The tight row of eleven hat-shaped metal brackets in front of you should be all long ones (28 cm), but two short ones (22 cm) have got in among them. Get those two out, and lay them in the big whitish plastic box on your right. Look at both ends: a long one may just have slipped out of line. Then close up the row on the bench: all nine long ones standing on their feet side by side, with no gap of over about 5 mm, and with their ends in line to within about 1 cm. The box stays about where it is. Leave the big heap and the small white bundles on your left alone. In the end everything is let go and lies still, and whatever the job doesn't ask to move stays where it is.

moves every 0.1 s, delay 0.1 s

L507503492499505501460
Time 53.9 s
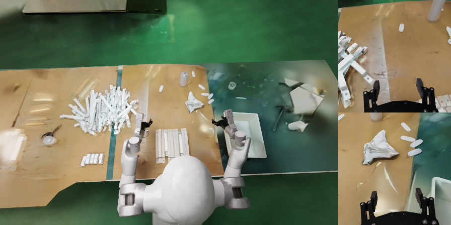C566 R591764353475562575595499532072e590753232 L456757349510555583599498490070e435751223

L513507484498511502460
L518511477497515503460
L520513474497517504460
L512509483498510503472e472482491
L511509483498510503488e472480493
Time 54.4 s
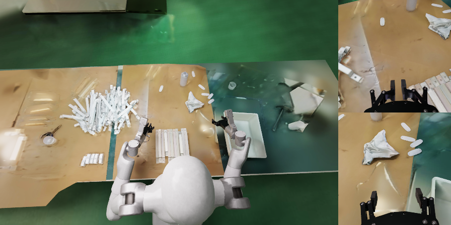C566 R591764353475562575595499532072e590753232 L464761340525559577595501469006e423745218

L518510477498515503500
L512509483498510502500
L512509483498510503500
L519510476497515503500
L512508483498510502500e481482501
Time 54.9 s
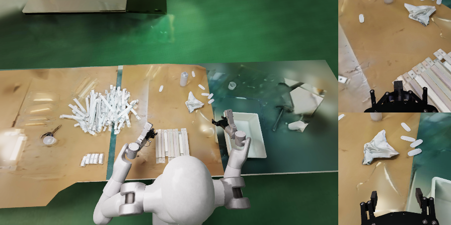C566 R591764353475562575595499532072e590753232 L472765331538562568586503449000e412736216

L511508484498510503500e482482503
L518511476497516504500
L512507485499510502500
L511507485499510502500
L518511476497515503500
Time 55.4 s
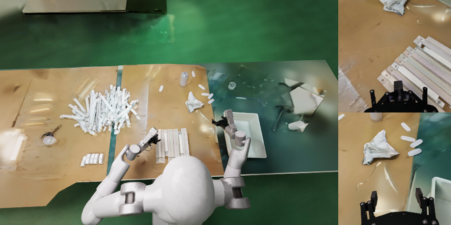C566 R591764353475562575595499532072e590753232 L479769321549566557573504432000e404728218

L511507485498510503500
L512506485499510503500
L518509478498515503500
L512506485498510502500
L511507486499510502500
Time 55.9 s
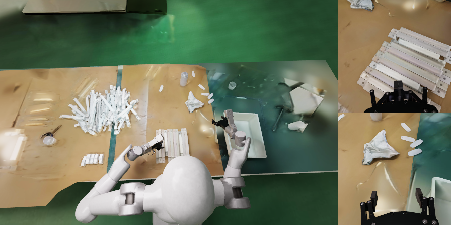C566 R591764353475562575595499532072e590753232 L487773311557571542556504417000e400723222

L518510478498515503500
L511507485498510502500
L511506486498510502500
L517510478498515503500
L513506486499510502500
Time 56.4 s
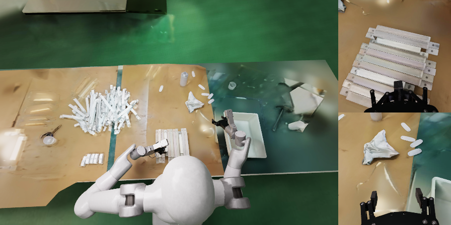C566 R591764353475562575595499532072e590753232 L494778301561575526536503407000e399722227

L511505489499508502500
L512507485498510502500
L513506485498510501500
L508504492500506501500
L506503494500505501500
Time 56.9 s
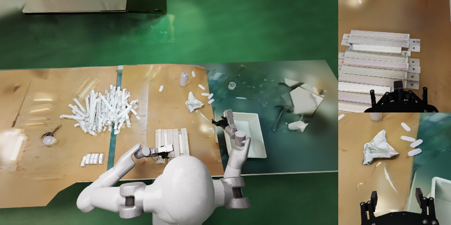C566 R591764353475562575595499532072e590753232 L500781293562577513519501402000e400724232

L506503493499506501500
L506503494499505501500
L505502495500504501500
L505502495500503501500
L505502495499503501500
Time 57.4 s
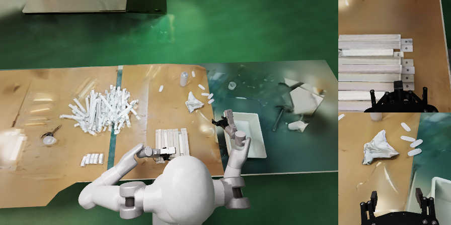C566 R591764353475562575595499532072e590753232 L503783289561579507510501401000e401726235

L505502495499504500500
L503502497500503500500
L501501499
hold
hold
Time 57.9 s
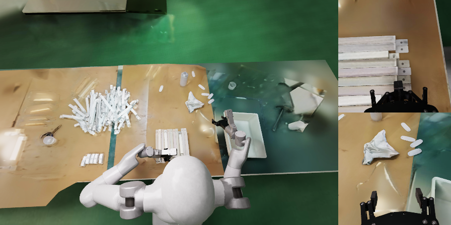C566 R591764353475562575595499532072e590753232 L504783288561579504506500400000e402727237

hold
L512509497
L524518494
L520513493
L520513493
L524518493
L525517491499501500500
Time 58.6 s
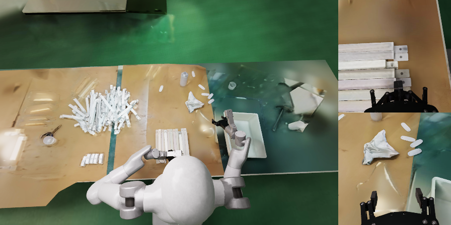C566 R591764353475562575595499532072e590753232 L514790286561579505506501400000e408734238

L524519493
L526521496
L521516497
L511514506
L504516516
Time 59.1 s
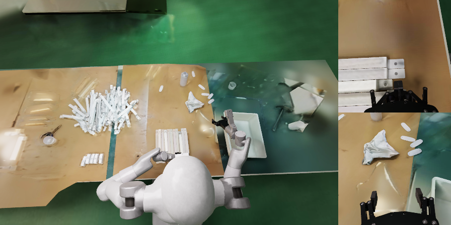C566 R591764353475562575595499532072e590753232 L525799284561579503505500400000e418741241

L501512523
L499507526
L498503530
L498501532
L498499532
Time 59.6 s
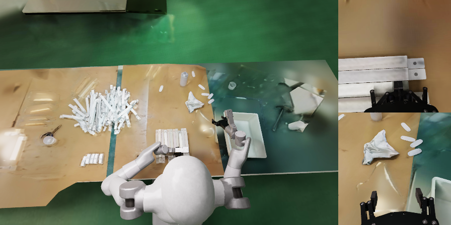C566 R591764353475562575595499532072e590753232 L526804296561579503505500400000e422743248

L498499532
L498499533
L498499533
L498499533
L498499532
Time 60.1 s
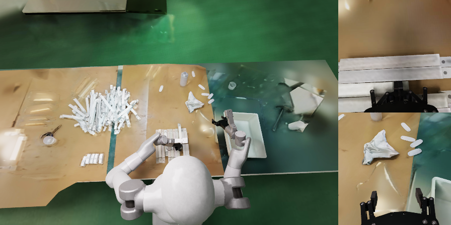C566 R591764353475562575595499532072e590753232 L525804311561579503505500400000e426742257

L499499532
L499499532
L498498533
L498498533
L498499533
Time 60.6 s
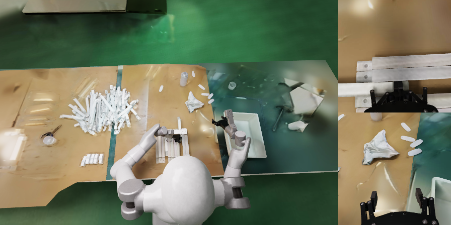C566 R591764353475562575595499532072e590753232 L524804327561579503505500400000e432739267

L498499532
L498499532
L499498532
L499498530
L498498528
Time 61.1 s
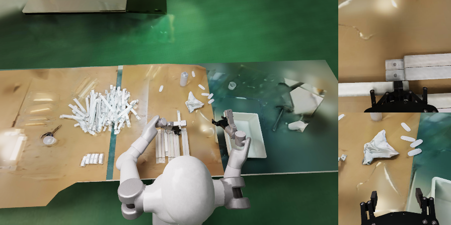C566 R591764353475562575595499532072e590753232 L523804344561579503505500400000e439735276

L498485508
L499472488
L493478474
L488490468
L486495467
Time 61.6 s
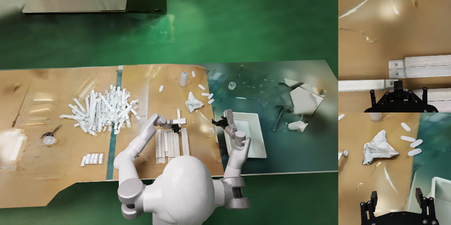C566 R591764353475562575595499532072e590753232 L521796341561579504506500400000e435734275

L486496467
L485498467
L484499466
L490499477
L490499477
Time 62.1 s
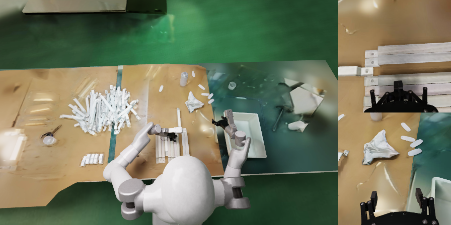C566 R591764353475562575595499532072e590753232 L514794325561579504505500400000e422735263

L487497471
L484499466
L490500478
L490499477
L487497471
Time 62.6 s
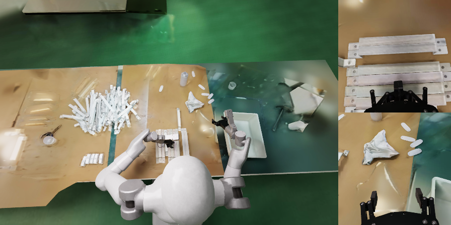C566 R591764353475562575595499532072e590753232 L508792311561579504505501400000e413733252

L484499466
L489499477
L490499477
L487497471
L486499468
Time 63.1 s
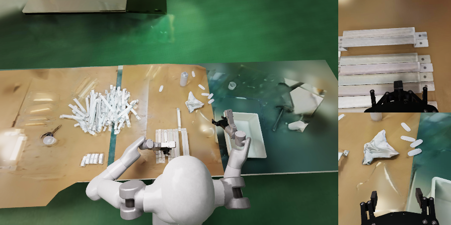C566 R591764353475562575595499532072e590753232 L502792299561579504506501400000e405729243

L490500477
L492499481
L492498483
L493499484
L494500487
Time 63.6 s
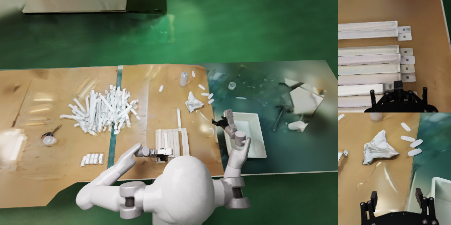C566 R591764353475562575595499532072e590753232 L497791289561579504506500400000e399723234

L496500489
L496499491
L497499492
L497499493
L497499492
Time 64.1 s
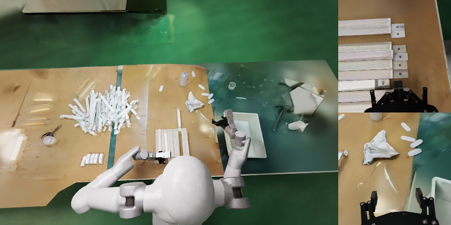C566 R591764353475562575595499532072e590753232 L495791284561579504506500400000e397719231

L497500493
L499500496
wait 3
R499500501e500500500
R496501504e499500502
R492501508501501502500e498501503
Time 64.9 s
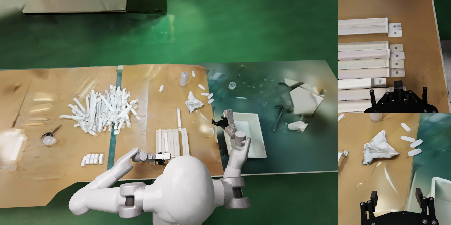C566 R590765353475562575595499532072e589753232 L494790282561579504506500400000e396717230

R488502511502501503500e496501505
R485504514502501503500e494502507
R480504517502502504500e494502509
R477504519501502504500e493502511
R474506520501502504500e492502512
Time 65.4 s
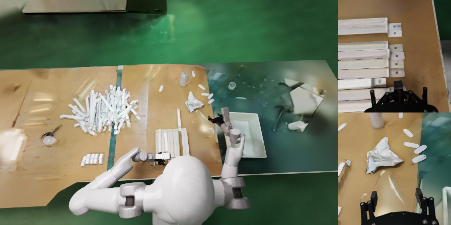C566 R583766360475558578596503529072e587754235 L494790282561579503506500400000e396717230

R470505522501503505500e491502513
R467507521501503505500e491501514
R465507520500503505500e490501514
R463509518499503504500e489501516
R461509517498503504500e489500516
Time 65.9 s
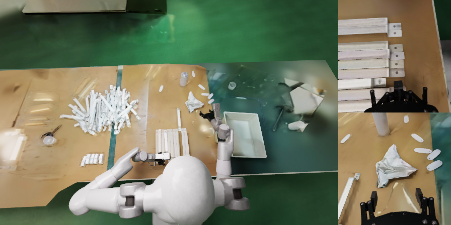C566 R566770372476555580597511522072e583755242 L494790282561579503506500400000e396717230

R460511515497503504500e489500517
R460511513496504502500e489499517
R459512509495503501500e488499517
R459513506495503500500e488498516
R461514502494503500500e489498516
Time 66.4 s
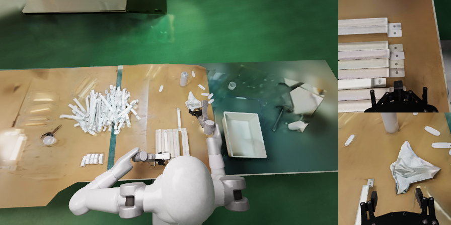C566 R547777377480561577598516513072e577754250 L494790282561579503506500400000e396717230

R462513499494502499500e489497515
R466513497494502497500e489497515
R468513495494502496500e489496515
R471511493494501495500e490496514
R474510492494501495500e491496513
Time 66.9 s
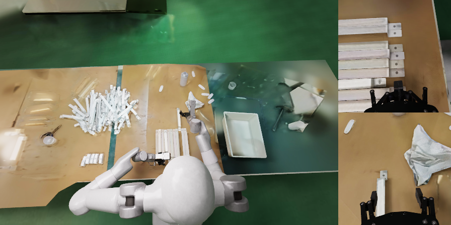C566 R532784375486570570599513507072e573753257 L494790282561579503506500400000e396717230

R478509491495501495500e492496512
R482508491495500495500e492496510
R485507491496500495500e493497509
R488506492497500495500e494497508
R491505493497500496500e495497507
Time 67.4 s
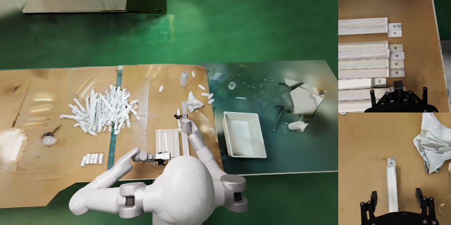C566 R522790370495577563600503505072e569751262 L494790282561579503506500400000e396717230

R494503496498500497500e496498505
R496501498e497498504
R497500499e498499502
hold
hold
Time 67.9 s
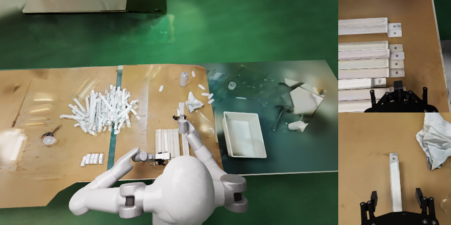C566 R521790369497579562600501505072e568750263 L494790282561579503506500400000e396717230

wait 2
R500512501499501499475
R500521502499501499475
R499518501500500500483e511497507
R501515502e513497508
R505514504
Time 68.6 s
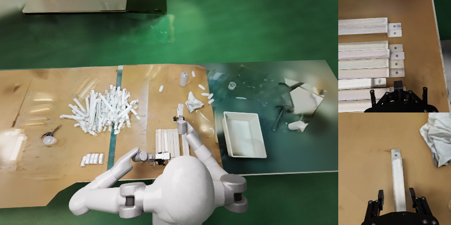C566 R520797369497579562600501504047e569750265 L494790282561579503506500400000e396717230

R502513502
R501510501
R502508501
R501507501e508496507
R501506501e509496509
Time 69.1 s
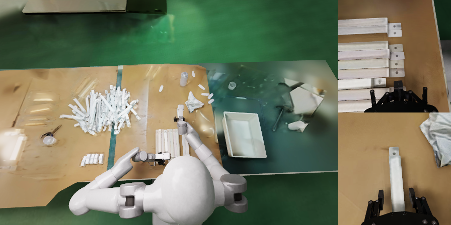C566 R520802370497579561600501504047e571749266 L494790282561579503506500400000e396717230

R504505503
R503506502
R501505501
R502503501
R501501501
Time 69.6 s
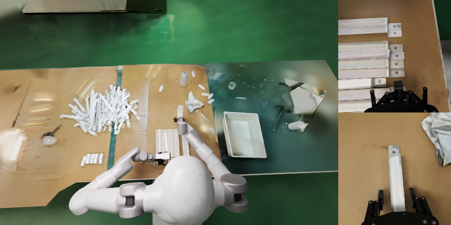C566 R520805370498579561600500504047e573748268 L494790282561579503506500400000e396717230

hold
hold
hold
R501500500500500500464
R500500500500500500464
R500500500500500500475
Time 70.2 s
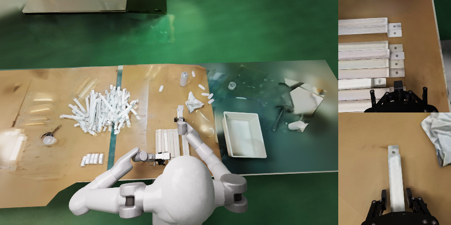C566 R520805370498579561600500504029e573748268 L494790282561579503506500400000e396717230

R500500500500500500489
R500500500500500500489
R500500500500500500489
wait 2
R501487500
R501474500
R509466504
R516464506
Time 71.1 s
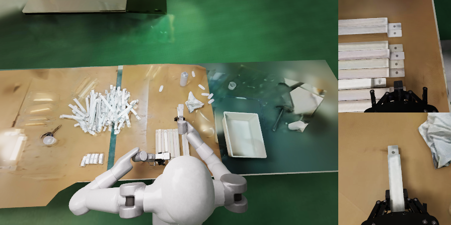C566 R521799370498579561600500504023e574748268 L494790282561579503506500400000e396717230

R513478505
R504492503e506497504
Re504498504
R502498501
hold
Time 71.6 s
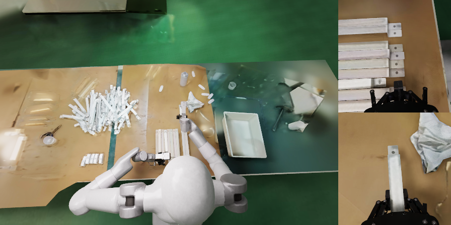C566 R525792372498579561600500504023e577748269 L494790282561579503506500400000e397718230

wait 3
R514495498 L502512504
R528491496 L505524509
R528493497 L506520508
R527493497 L504514510
R531491496500499500490 L502512513
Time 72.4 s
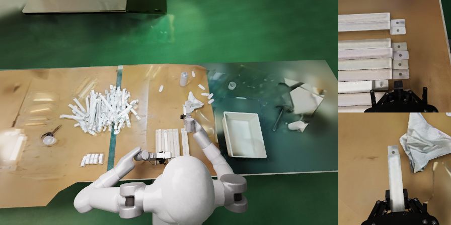C566 R533788370497579562600500504023e583748266 L496798285561579503506500400000e399723231

R537489496 L501512514
R526493496 L501508510
R524493497e526492498 L500506510
R529492495e533489497 L500506513
R540488498501499498490 L499506516
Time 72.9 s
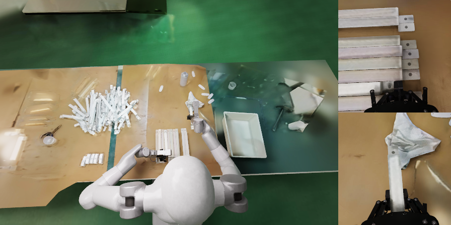C566 R547784368496579561600501505023e594746263 L496802290561579503506500400000e402727234

R526492498 L500504511
R526493497 L499501513
R529491495 L499500517
R537489496e535480494 L499500521
R525493497e530480498 L500500516
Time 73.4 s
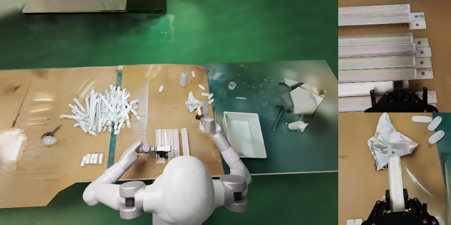C566 R562779366495579561600501506023e607741259 L495804297561579503506499400000e405729238

R529492498 L500499515
R530490496500499500490 L499499518
R537489495 L499500521
R526493496e523480493 L499500515
R526495495500499499490e524476492 L500499515
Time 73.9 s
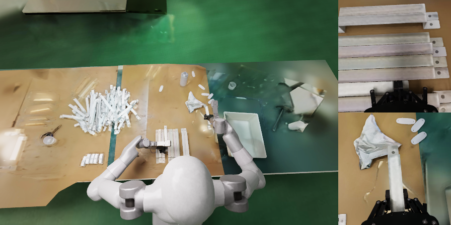C566 R577774364495579561600501506023e620732255 L495804305561579503506500400000e407731243

R532492493 L499500518
R539491492 L499500521
R526496493 L499500514
R525498491 L500499514
R529497488500499500490e521468484 L500500517
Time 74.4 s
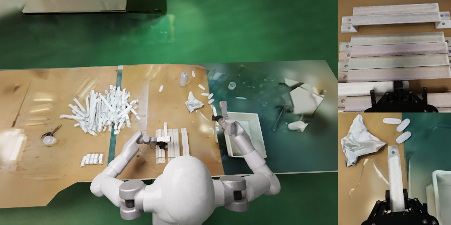C566 R590771361495579562600500508023e631720249 L495804313561579503506500400000e410733248

R537497487e523460482 L499499521
R528499490 L499499515
R526501488499499499490 L500500515
R528500484 L500500517
R537501481499499498490 L499499520
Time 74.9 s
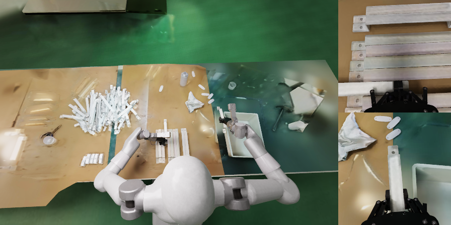C566 R603769356493578562600502509023e639703243 L494804321561579503506500400000e413734253

R525504485498499498490 L499499515
R527508483497499497490e500425516 L500500514
R530504483 L499500517
R545499482499498494490 L499499521
R529498489499499497490 L499499515
